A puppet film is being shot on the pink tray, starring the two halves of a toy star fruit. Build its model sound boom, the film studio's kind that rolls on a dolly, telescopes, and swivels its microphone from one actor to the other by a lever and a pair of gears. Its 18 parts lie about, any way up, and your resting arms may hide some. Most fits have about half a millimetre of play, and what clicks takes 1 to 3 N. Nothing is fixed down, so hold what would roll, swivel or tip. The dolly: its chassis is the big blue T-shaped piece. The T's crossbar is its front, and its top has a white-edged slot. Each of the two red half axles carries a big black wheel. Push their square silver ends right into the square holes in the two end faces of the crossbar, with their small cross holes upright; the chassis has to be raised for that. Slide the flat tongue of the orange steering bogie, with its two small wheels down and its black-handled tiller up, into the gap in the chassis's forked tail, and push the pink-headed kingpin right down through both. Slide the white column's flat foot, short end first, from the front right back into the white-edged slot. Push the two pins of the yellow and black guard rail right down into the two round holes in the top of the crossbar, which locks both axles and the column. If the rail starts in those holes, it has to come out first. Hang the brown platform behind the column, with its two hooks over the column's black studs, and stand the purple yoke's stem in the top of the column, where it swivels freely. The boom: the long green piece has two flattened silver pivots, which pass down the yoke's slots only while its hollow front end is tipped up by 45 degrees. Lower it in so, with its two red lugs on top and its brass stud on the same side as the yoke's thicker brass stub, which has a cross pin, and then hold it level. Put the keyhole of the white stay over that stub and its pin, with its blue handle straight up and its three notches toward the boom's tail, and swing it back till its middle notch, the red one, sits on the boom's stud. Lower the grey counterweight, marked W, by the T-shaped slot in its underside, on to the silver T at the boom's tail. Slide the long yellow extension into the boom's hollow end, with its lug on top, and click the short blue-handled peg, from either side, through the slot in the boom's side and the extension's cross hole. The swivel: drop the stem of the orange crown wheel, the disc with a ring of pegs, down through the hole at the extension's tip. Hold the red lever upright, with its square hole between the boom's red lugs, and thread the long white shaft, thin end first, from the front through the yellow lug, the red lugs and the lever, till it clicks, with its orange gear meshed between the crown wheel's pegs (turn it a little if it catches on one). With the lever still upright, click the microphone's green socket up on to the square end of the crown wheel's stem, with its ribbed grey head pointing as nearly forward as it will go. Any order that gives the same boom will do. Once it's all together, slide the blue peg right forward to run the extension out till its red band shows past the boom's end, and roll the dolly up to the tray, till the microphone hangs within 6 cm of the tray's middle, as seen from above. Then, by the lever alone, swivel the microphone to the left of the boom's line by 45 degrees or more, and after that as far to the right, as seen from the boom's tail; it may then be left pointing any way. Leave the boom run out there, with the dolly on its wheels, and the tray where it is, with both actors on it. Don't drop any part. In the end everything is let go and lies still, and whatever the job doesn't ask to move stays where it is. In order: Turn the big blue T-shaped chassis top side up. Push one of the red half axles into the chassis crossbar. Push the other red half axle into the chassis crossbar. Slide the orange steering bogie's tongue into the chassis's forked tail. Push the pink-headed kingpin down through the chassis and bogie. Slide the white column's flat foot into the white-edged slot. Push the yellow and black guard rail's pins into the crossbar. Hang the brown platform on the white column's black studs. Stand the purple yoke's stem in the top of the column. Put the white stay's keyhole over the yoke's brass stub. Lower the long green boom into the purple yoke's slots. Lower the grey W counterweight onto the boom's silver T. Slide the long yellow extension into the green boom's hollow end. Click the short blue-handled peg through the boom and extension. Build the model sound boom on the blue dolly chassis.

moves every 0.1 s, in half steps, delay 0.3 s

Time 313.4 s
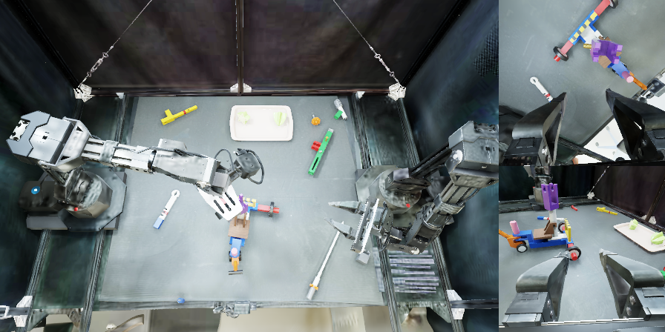C566 R552706313410510541541495591036 L478691311505599509562504422052

R493506510496514498500 L467502496508494491500
R493506510496516498500 L467504496508496491500
R493506510496516498500 L468502497508496491500
R494506508494514498500 L468504497508494492500
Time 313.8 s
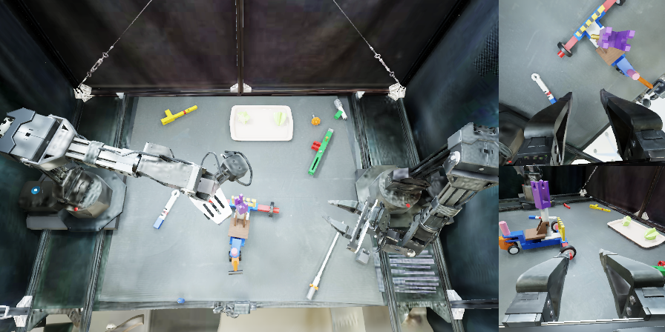C566 R551707314412512547546495588036 L473692311508599512565504424036

R496502505496510498500 L478502499507496494500
R496502505496510498500 L480504500507498494500
R495504507496512498500 L478508501507496494500
R494506508496514498500 L472512499508494492500
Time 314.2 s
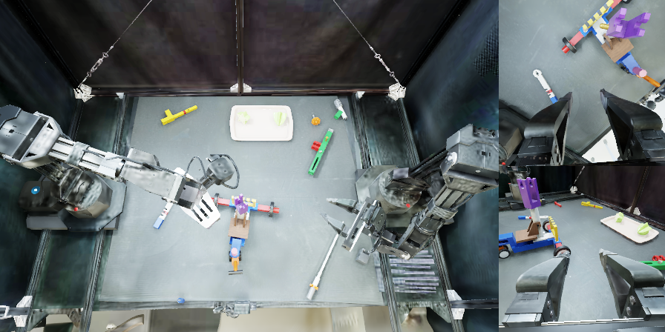C566 R550708317417514554554496584036 L467694310512598517568505427036

R493506510496516498500 L470514498509494493500
R494504508496516498500 L470512498509496493500
R495504511497516497500 L471514496509496493500
R496504509494514498500 L470514498510496491500
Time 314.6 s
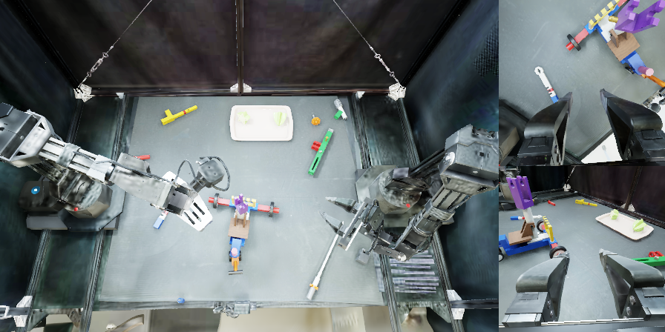C566 R550708318420515559559497581036 L463695309514597521571505429036

R495504507496510498500 L478512499507496494500
R495504507496510498500 L480512500507496494500
R493504506496512498500 L480518502509494495500
R494504508496514498500 L476520500509494493500
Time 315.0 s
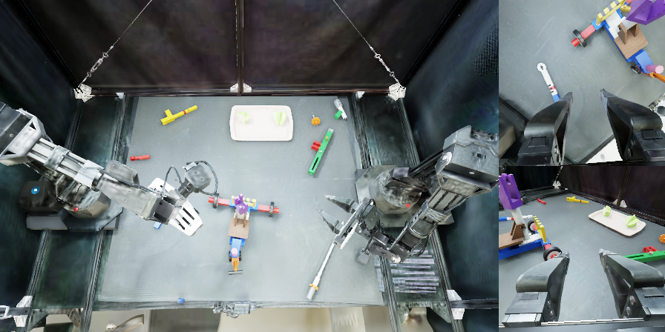C566 R549709320425517564565498576036 L458698308517595526573505432036

R494506508494514498500 L475522498509496493500
R494504508494514499500 L474522500509496493500
R494504508496514500500 L476520500509496493500
R494504508496514498500 L476522500509496493500
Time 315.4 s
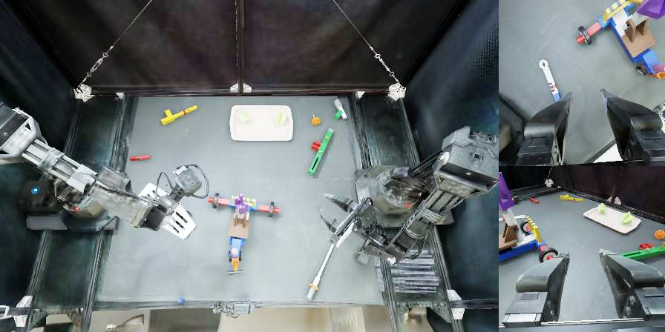C566 R549710322430519568570498572036 L454701308519593530576505436036

R493504506496512498500 L478520499509496495500
R493504506496512498500 L480522500509496495500
R495504507496512500500 L480522502509496495500
R495504507494512499500 L478524501511496494500
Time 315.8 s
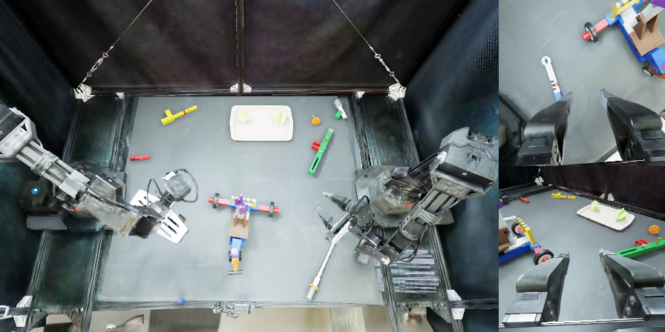C566 R548711324435521573575499567036 L450705307522591534579504439036

R494506508494512499500 L478524501511496494500
R492506508494514499500 L478526501511496494500
R492504508496514498500 L480528502509496493500
R494504508496514498500 L477530503511496496500
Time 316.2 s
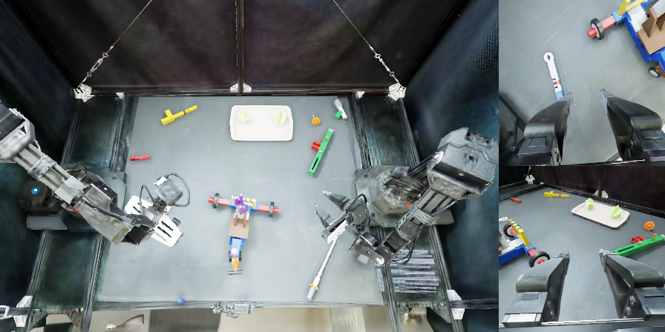C566 R548712325440523576579500562036 L446708306524589539581504442036

R495504507496512500500 L480526502511496496500
R495504507494512499500 L480526502511496496500
R493504506494512499500 L480530502512496497500
R494504508494514499500 L477532503512494497500
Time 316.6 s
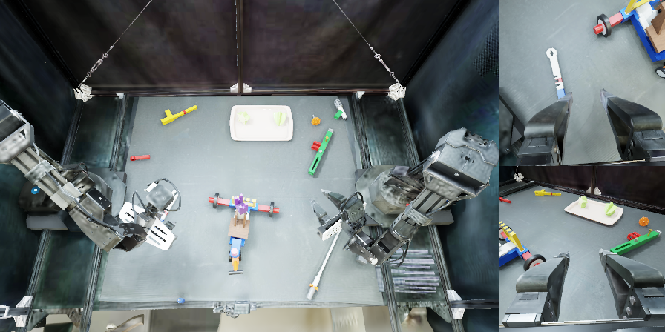C566 R547712327446525580583501556036 L443712306526587543584502445036

R492504508494514499500 L477532503512496497500
R492506508496514500500 L477530503512496497500
R492506508496512498500 L477532503514496497500
R495506507494512499500 L477532503514496497500
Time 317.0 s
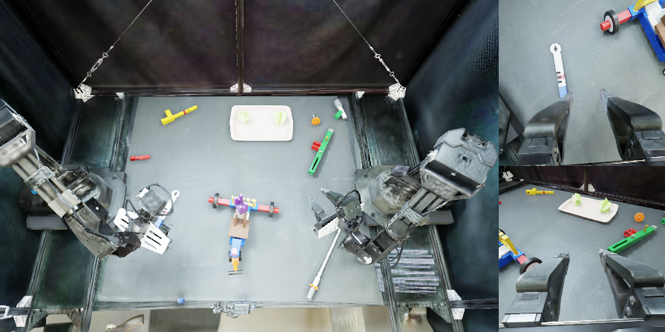C566 R547713329451527583586502550036 L439716305527584547586501449036

R495504507494512499500 L478528506512496497500
R494504508496514500500 L478528506512496497500
R493504510496514500500 L478528506512496497500
R493506510494514499500 L478530506514496497500
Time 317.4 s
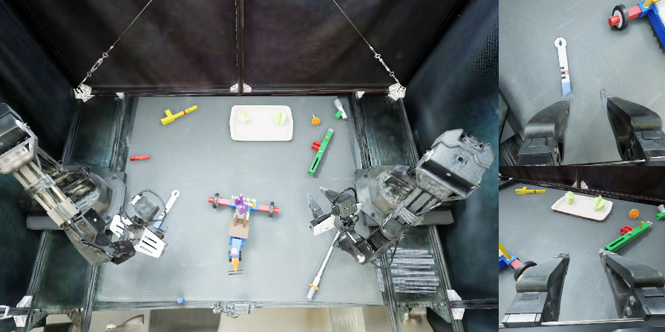C566 R547714330457529585589502545036 L436720304528581551588500452036

R493504510494514499500 L477530508515494496500
R494506508494514499500 L475530507515494496500
R492506509494514499500 L475530509514496497500
R492506508494514499500 L477526508512496497500
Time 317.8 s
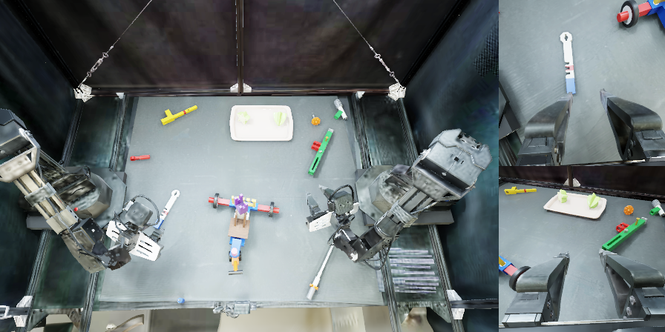C566 R546715332464532588593503537036 L432725303529578556590498456036

R493508517492520499500 L482528512512498498500
R493512521490528498500 L482532516508500501500
R493514525490530498500 L485532515508500501500
R493514527489530500500 L490522513506502501500
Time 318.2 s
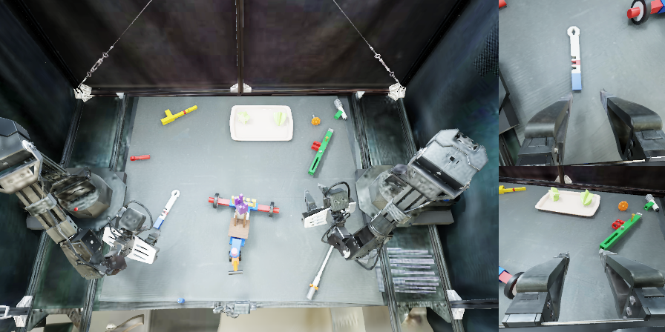C566 R546717334471534589595503530036 L428729303529575560591497460036

R495516526489530500500 L493512512506502502500
R495516526489532500500 L495506511506502502500
R494510515491520501500 L497504512507502503500
R495510515492520499500 L495504511506500502500
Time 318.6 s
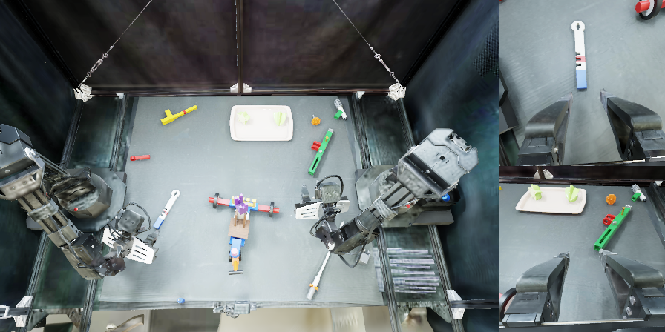C566 R546719339485539591599503515036 L427733304529574561592497460036

R498514519490522498500 L495504511506500502500
R500516526490528498500 L496502509506500502500
R498510521491522501500 L499502506
R501512518491520501500
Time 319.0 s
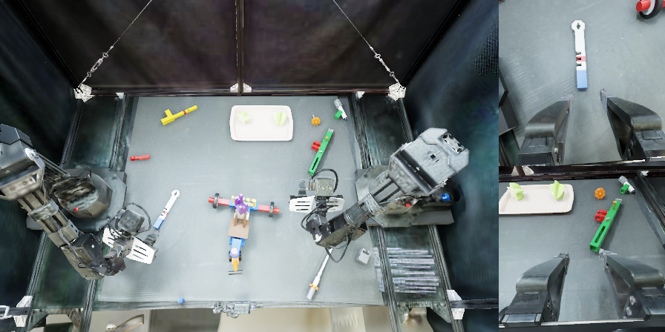C566 R546722343500543590600501499036 L426733304529574561591497460036

R505514519492522499500
R506516522490526498500
R505514519492524499500
R502512516492520499500
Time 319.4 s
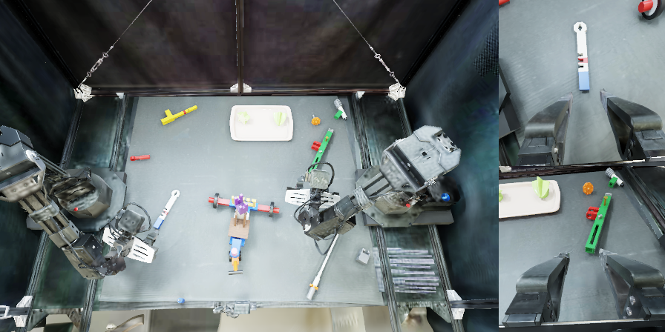C566 R547724347513547587599500486036 L426734305528573562591499460036

R503510514493518501500
R504510517493518501500
R503510514493518501500
R501508513494516499500
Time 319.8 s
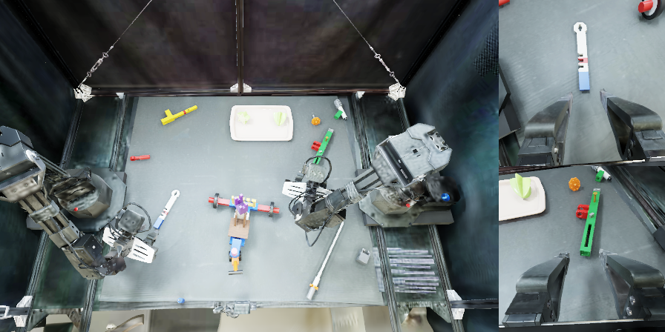C566 R549727350524550583597497474036 L426734305528573562591499459036

R500508511494512499500
R498506510496510500500
R499506508497508503500
R496504509497506503500
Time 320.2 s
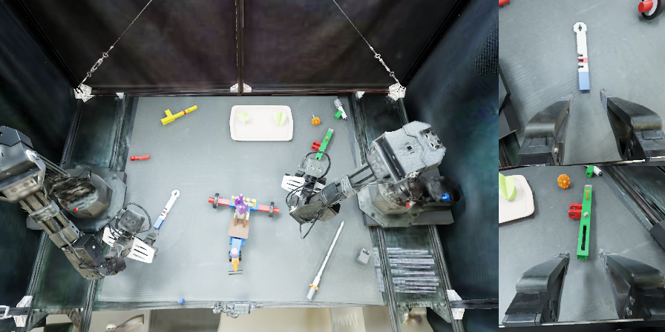C566 R551729353533552578593495464036 L426734305528573562591499459036

R497504507497504503500
R501504509497506501500
R501504509
R502506512497506501500
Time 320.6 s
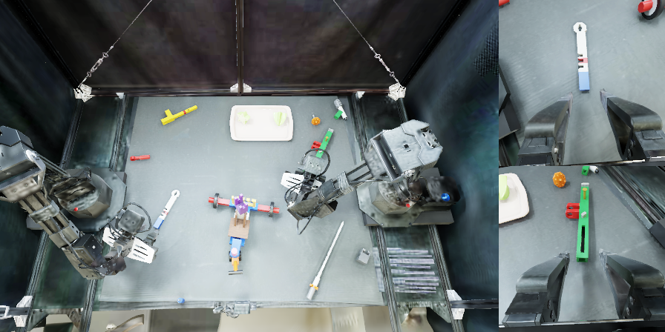C566 R552730354536554576592494461036 L426734305529573562591499459036

R502506510
R502506510497506501500
R504504511
R506504511498506499500
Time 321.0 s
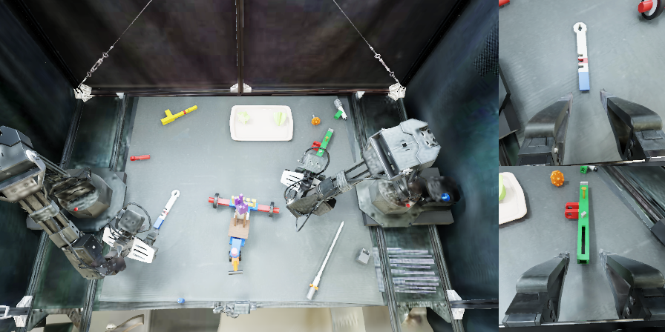C566 R552731355538555575591494459036 L426734305529573562591499459036

R506506511498506499500
R505504509
R504502506
R503500503
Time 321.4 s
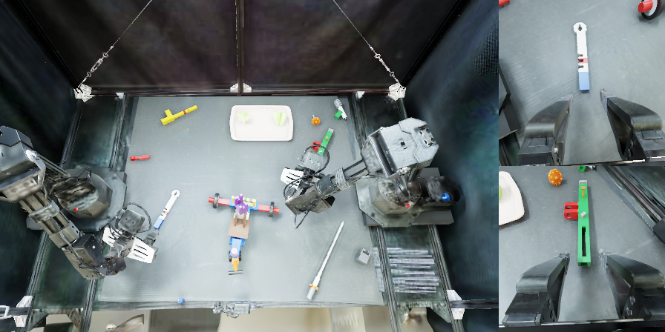C566 R552732356539555573590494457036 L426734305529573562591499459036

R503500503
R503500503
hold
hold
hold
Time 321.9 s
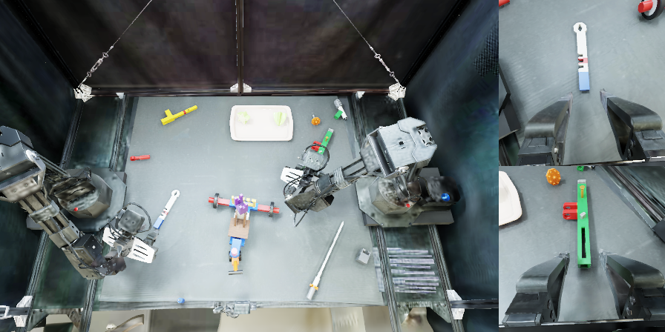C566 R553733357540556573590493456036 L426734305529573562591499459036

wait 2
L503514512
L508524521
L509522519
L508522517
L509520515
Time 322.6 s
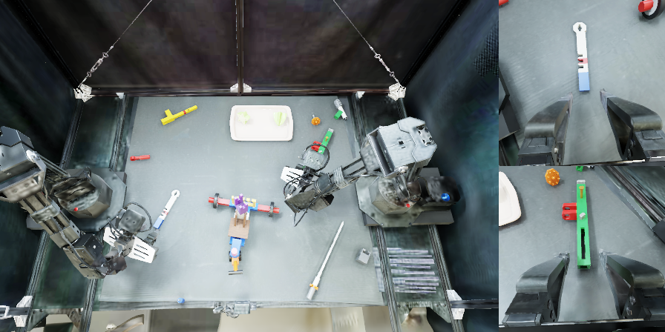C566 R553733357541556573589493455036 L426735306528573562591499459036

L508520517
L505514509
L505512509
L505510509
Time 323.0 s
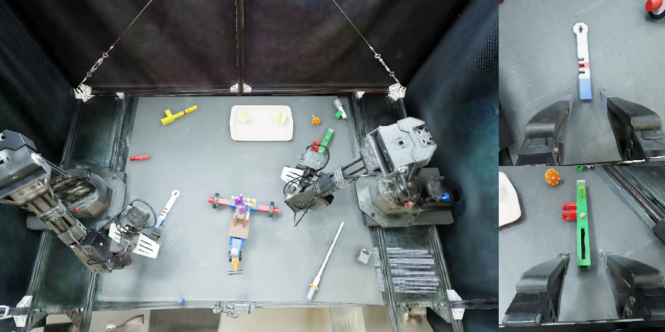C566 R553733357541556573589493455036 L428738309528573562591499459036

L504512511
L504514511
L504514511
L504508506
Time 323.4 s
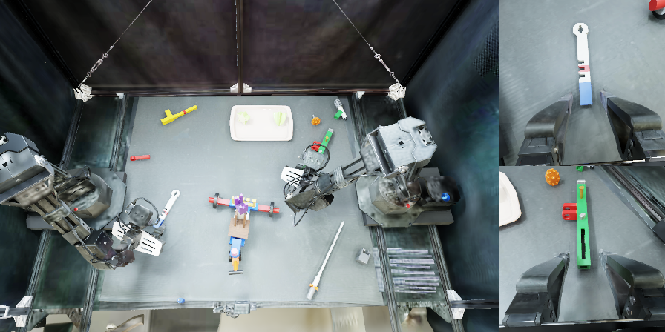C566 R553733357541556573589493455036 L429740310528573562591499459036

L500504504
L500502500
hold
L499500502501500498465
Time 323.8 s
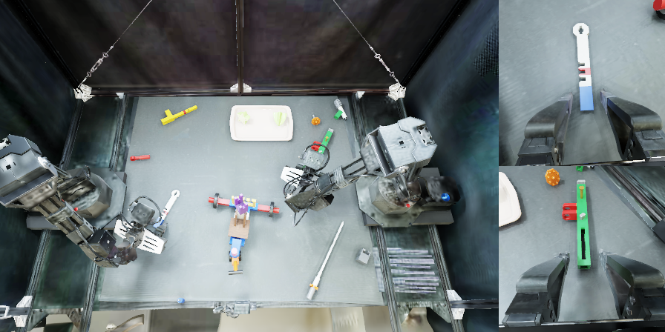C566 R553733357540556573589493455036 L429742312528573562591499459036

L499502502501500498465
L500500500500500500479
L500500500500502500485
L499500497500500500485
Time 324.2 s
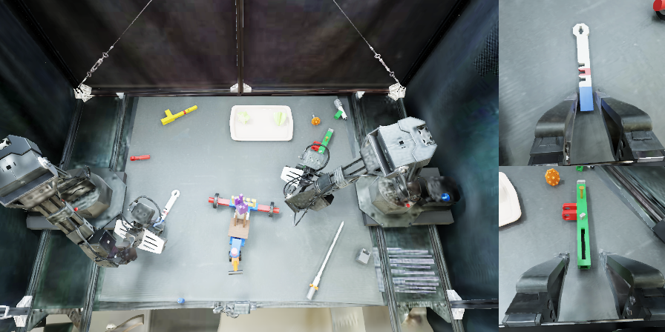C566 R553733357540556573589493455036 L429742312529573562591499459019

L499500497500500500485
L498488499
L498476499
L501466498
L502460496
L503472497
